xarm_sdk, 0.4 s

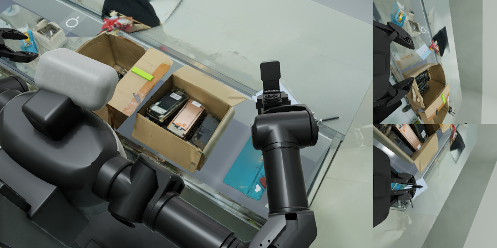R 499 -340 321, 73 19 -65, 45 -86 25, 9. L 269 443 275, 73 -32 -60, -39 -92 1, 92. Camera -163 -460 1216, 42 27 -87, 54 -84 0
right.set_servo_cartesian([499.1, -340.0, 321.1, 158.9, -45.7, 43.2])
right.set_gripper_position(81)
left.set_servo_cartesian([269.3, 443.5, 274.5, 178.8, -53.2, -21.9])
left.set_gripper_position(850)

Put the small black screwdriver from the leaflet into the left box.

right.set_servo_cartesian([496.3, -203.1, 413.0, 131.0, -51.4, 89.9])
right.set_gripper_position(0)
